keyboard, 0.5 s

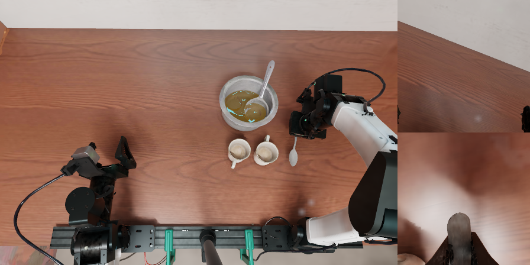R 316 725 253, -6 99 12, 98 8 -18, 12. L -234 615 177, -3 15 99, 94 -34 9, 95. Camera 785, 1 95 32, 100 -1 0

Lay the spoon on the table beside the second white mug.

R> d1 f15 s1 x12
